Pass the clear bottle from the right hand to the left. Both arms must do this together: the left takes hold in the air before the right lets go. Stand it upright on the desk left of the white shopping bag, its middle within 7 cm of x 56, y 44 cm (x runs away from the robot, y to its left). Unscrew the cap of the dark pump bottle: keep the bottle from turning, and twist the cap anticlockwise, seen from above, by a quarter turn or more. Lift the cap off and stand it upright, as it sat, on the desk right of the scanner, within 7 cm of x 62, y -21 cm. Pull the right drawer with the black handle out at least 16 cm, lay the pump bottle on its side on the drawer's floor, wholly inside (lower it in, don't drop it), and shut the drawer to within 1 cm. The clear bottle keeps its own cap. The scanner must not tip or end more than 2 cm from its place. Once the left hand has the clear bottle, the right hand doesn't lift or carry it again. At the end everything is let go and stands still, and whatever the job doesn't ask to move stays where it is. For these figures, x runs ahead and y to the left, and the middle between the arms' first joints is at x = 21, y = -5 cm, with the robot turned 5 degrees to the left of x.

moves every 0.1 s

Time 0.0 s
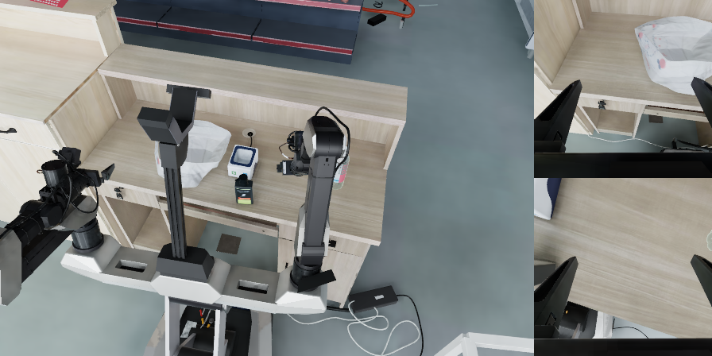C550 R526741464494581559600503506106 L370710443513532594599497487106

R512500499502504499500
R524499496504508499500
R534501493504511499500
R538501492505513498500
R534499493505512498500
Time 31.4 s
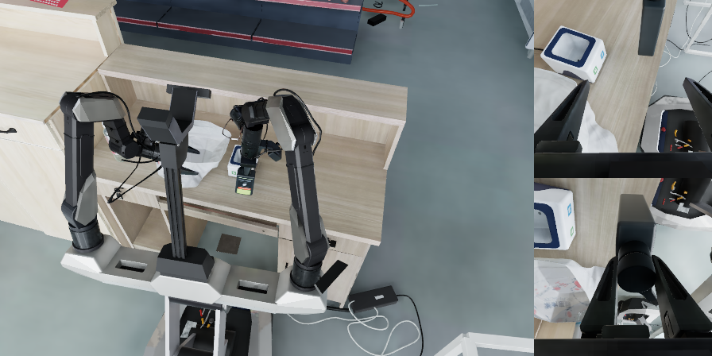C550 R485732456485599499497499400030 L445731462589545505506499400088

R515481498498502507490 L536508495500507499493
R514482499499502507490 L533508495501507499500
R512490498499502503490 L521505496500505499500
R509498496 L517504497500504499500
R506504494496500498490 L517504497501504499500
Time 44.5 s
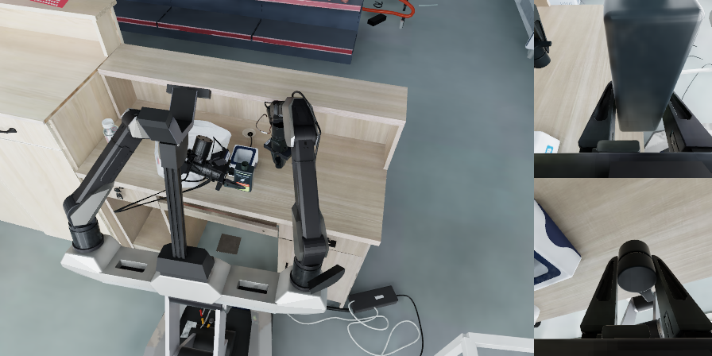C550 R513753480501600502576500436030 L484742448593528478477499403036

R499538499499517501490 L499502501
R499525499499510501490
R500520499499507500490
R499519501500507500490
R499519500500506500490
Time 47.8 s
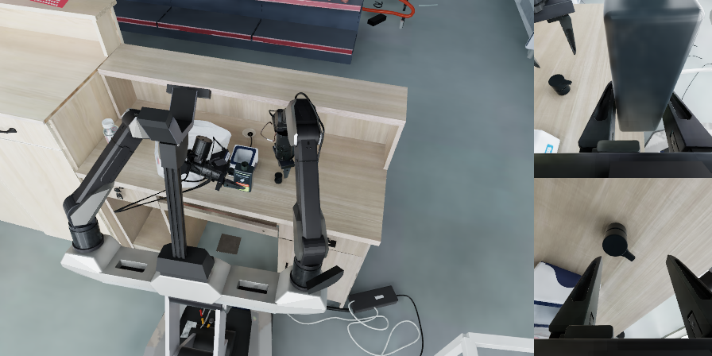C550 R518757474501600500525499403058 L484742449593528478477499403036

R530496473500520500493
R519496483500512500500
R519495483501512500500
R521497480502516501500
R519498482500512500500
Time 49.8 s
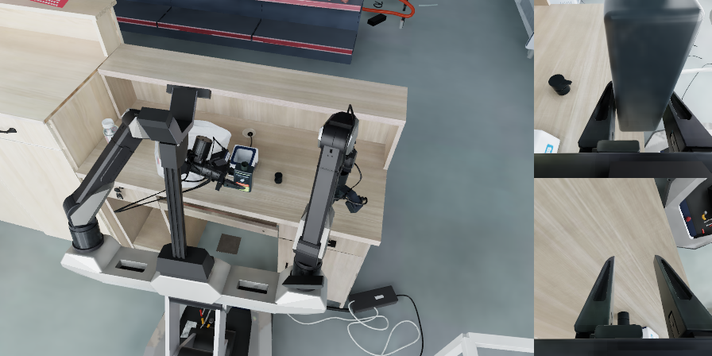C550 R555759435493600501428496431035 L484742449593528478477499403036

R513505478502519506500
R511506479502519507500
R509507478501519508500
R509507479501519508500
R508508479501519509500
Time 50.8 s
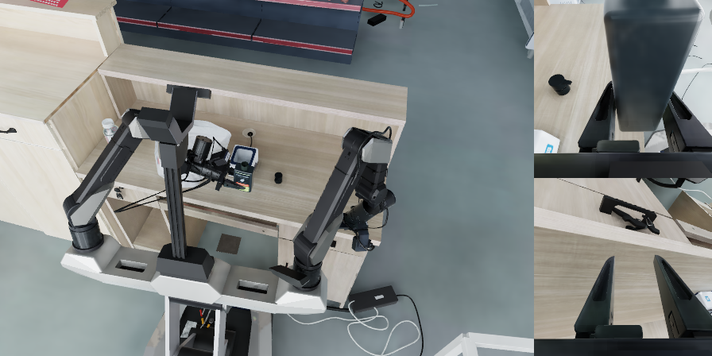C550 R564765416471593521405474484035 L484742449593528478477499403036

R507508479501519509500
R506509479501519509500
R506509479502519509500
R506509479502519510500
R505514484503518511500
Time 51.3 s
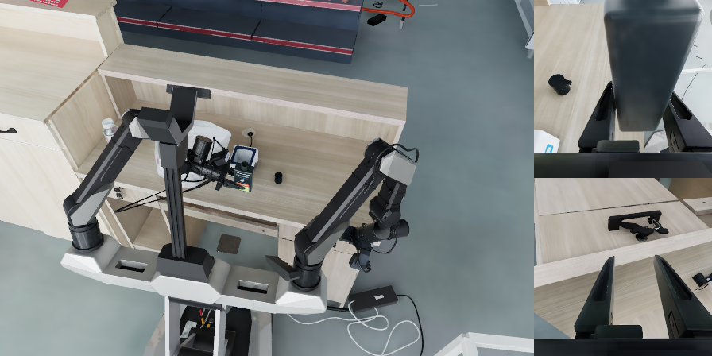C550 R567768408467588534408462510035 L484742449593528478477499403036

R504519489505516513500
R503526496508513514500
R501532501510511515500
R498533504510508515500
R497530504508506513500
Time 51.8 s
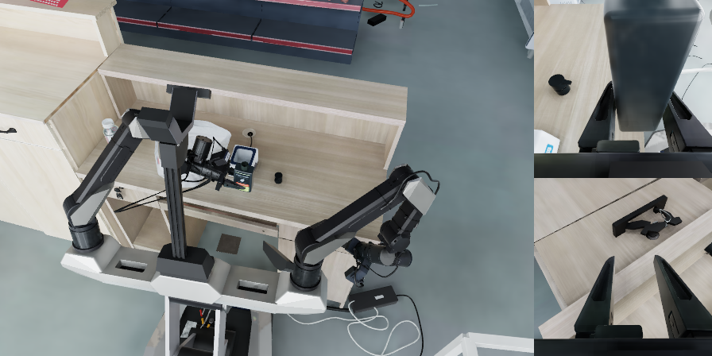C550 R568780408457572555424439521035 L484742449593528478477499403036

R497525504506505510500
R497515502503503506500
R497512502503502505500
R499511503504502505500
R499512503504501505500
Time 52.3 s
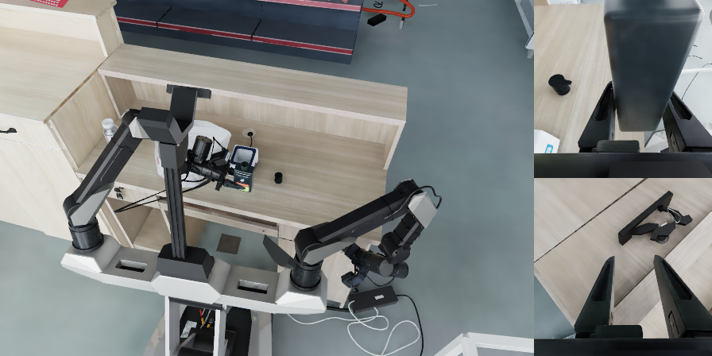C550 R568787409454563563432430520035 L484742449593528478477499403036

R498510502503501504500
R499509502503501504500
R499508503503501504500
R499509503503501503500
R499508502502501503500
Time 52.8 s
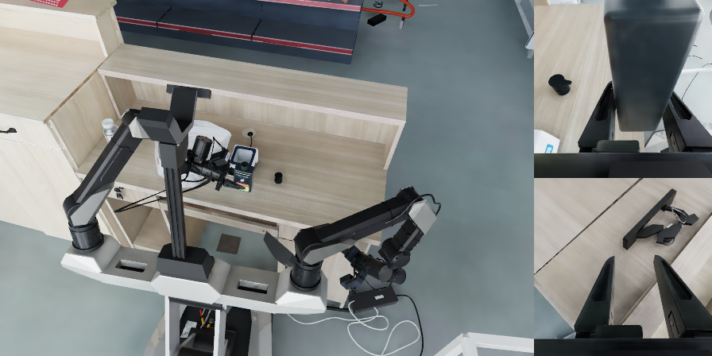C550 R568791410452557567436425518035 L484742449593528478477499403036

R499505501
R499502501
hold
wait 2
R498502506
R496505511
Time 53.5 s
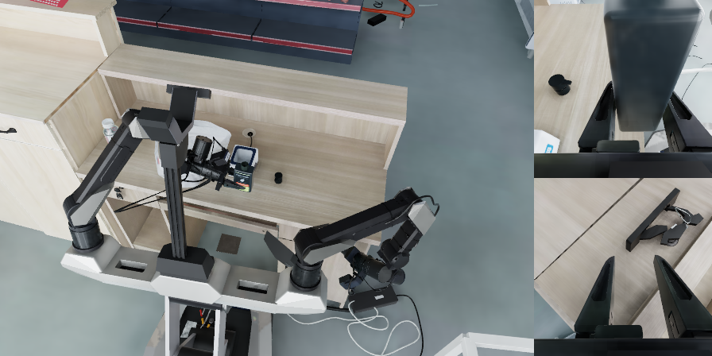C550 R568793412452556568437424518035 L484742449593528478477499403036

R492508517
R491509519
R492506514
R493505511
R495506510
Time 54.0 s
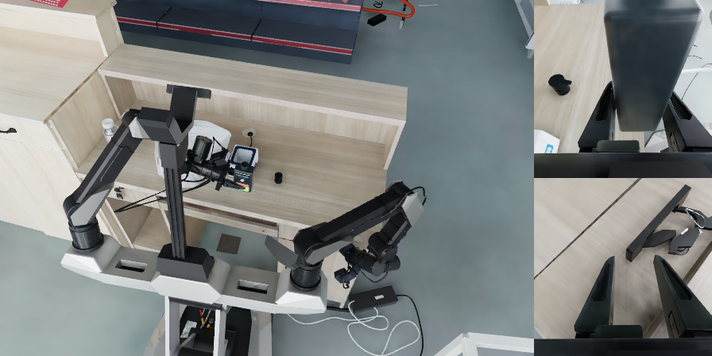C550 R565796418452556568437424518035 L484742449593528478477499403036

R494506509
R494504505
R495503504
R495503505
R495504505
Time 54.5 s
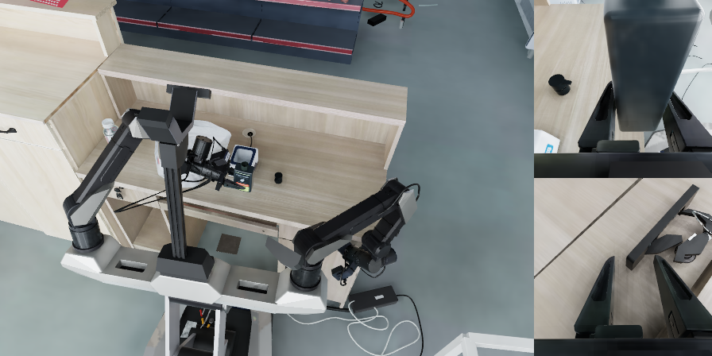C550 R563798422452556568437425517035 L484742449593528478477499403036

R494504505
R495504504
R496502502500500500464
R498501500500500500464
R499501499500500500479
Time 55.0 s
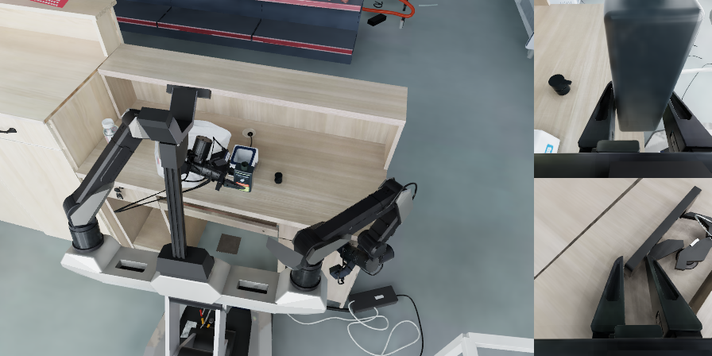C550 R562799423452555568437424517020 L484742449593528478477499403036

R499501499500500500481
R499501499500500500481
R499501499500500500481
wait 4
R497501491
R494501482
R491501471498499500490
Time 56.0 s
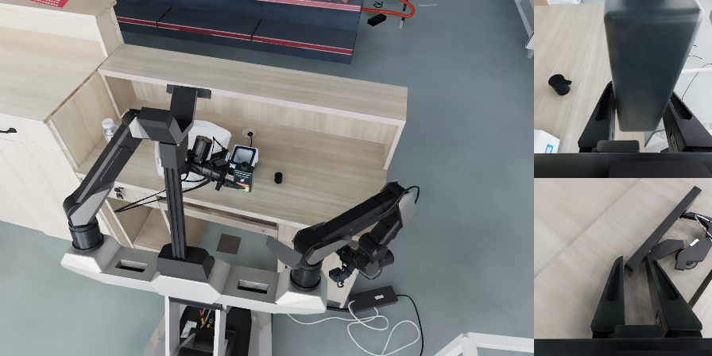C550 R561799421452554569437424516020 L484742449593528478477499403036

R489501464497498500490
R489501462496498501490
R489501462496498501490
R489501462495498501490
R488501461495497501490
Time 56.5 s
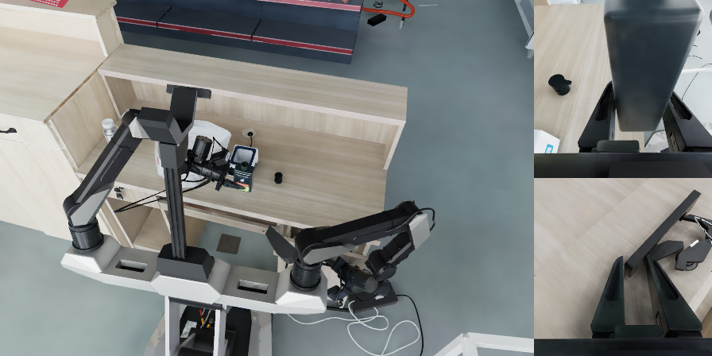C550 R556799402450558564435426516020 L484742449593528478477499403036

R488501461495496502490
R488501461495496502490
R492502475496498501490
R492502478497498501490
R492501478497497500490
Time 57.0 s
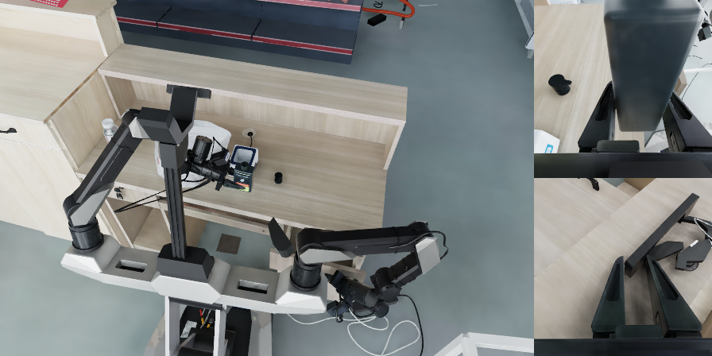C550 R553799389447560559435426517020 L484742449593528478477499403036

R491502473496496501490
R493501482497497501490
R494501486498498501490
R495502487498497501490
R494502485497497501490
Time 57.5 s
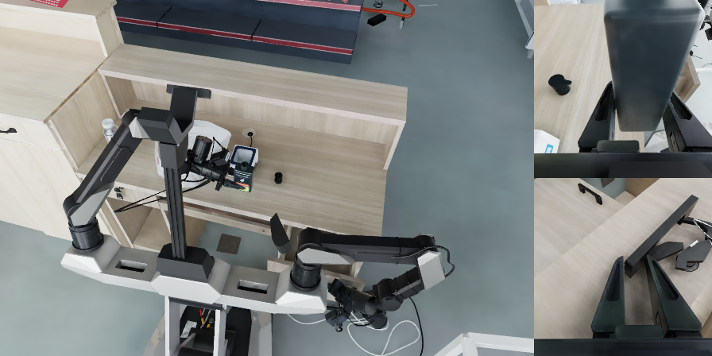C550 R551799382445562557435426518020 L484742449593528478477499403036

R495501487497497500490
R495501488498497500490
R495501488498497500490
R495502488498497501490
R495501488498497501490
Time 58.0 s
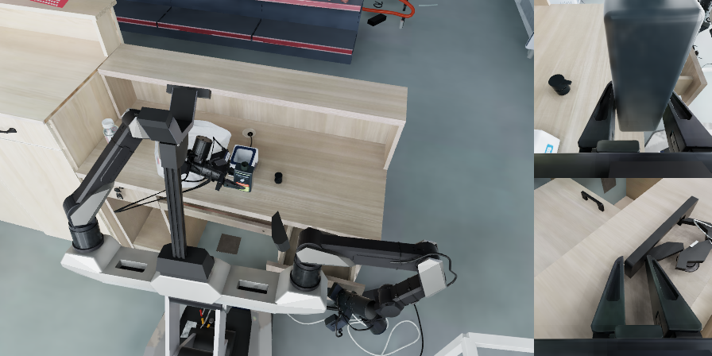C550 R550799378445563555435427518020 L484742449593528478477499403036

R495501491498497501490
R496502494498497501490
R497501497
R497501497
R497502497
R497502497
R497501497
R497501497
R497501497
R497501497
R497502497
R498501497
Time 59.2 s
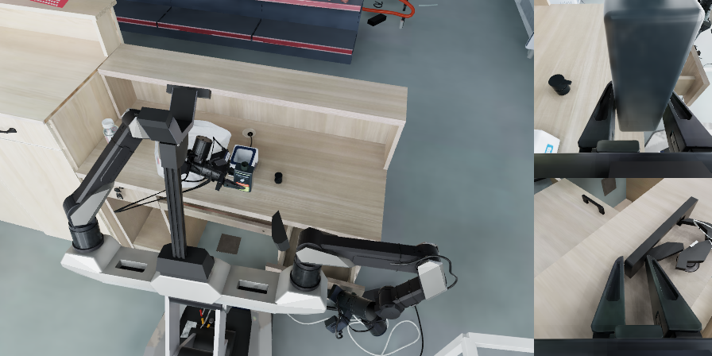C550 R550799377444563554435426519020 L484742449593528478477499403036

R498501497
R498501497
R498501498
R498501498
R498501498499499500515
R498501498499499500515
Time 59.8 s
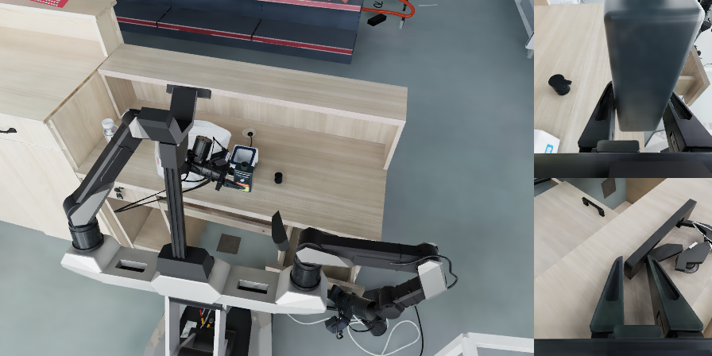C550 R549799376444563553435426518021 L484742449593528478477499403036

R498501499500499500512
R502499502
R503499502
R504499502
R504499503
R512490496
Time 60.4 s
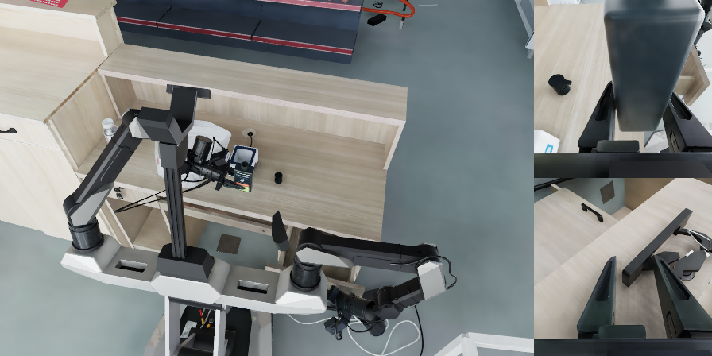C550 R548799375441562551436425517033 L484742449593528478477499403036

R519481489501501498500
R529473490502496493500
R532468495503491490500
R530470501502486488500
R526473506502485487500
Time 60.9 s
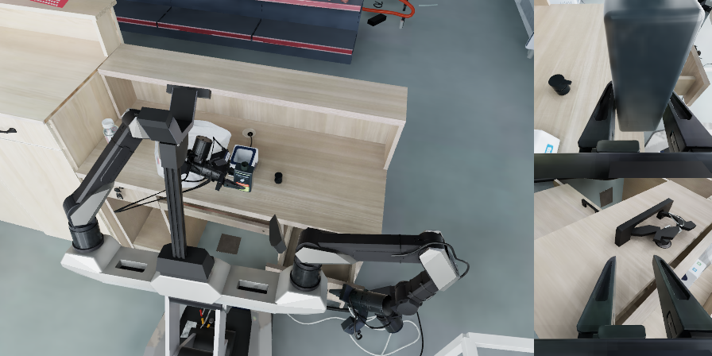C550 R557788372439567543427431504033 L484742449593528478477499403036

R523473509503484488500
R521473510503485488500
R521475515504485488500
R520475519504485488500
R518481530505487488505
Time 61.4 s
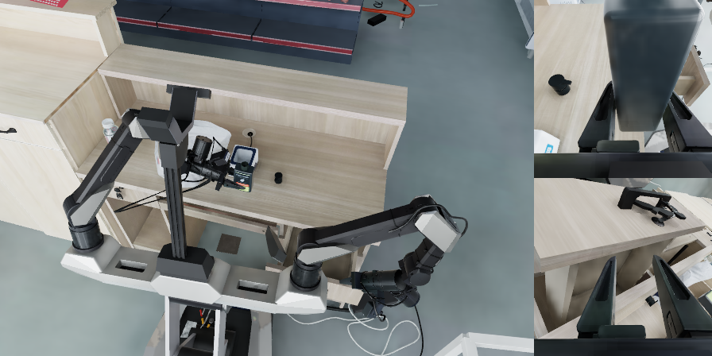C550 R564777377441575529419444479034 L484742449593528478477499403036

R515486537506489489505
R512490535505490491500
R508491536506492493500
R504491539507493494500
R501491542507492494500
